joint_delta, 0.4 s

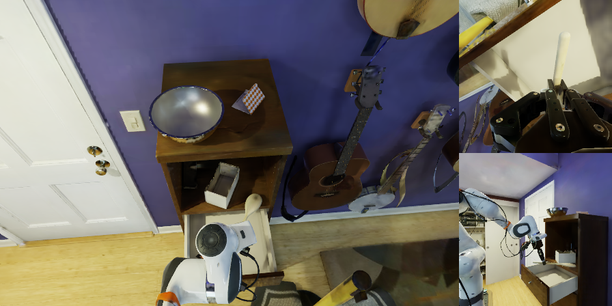R joints -12 -30 3 -156 -8 146 25, 436 -85 267, 32 -16 -93, 45 89 0, 11. Camera 94 -65 1204, 61 -2 -79, -3 -100 0

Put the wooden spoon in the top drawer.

R458498659512503431810489
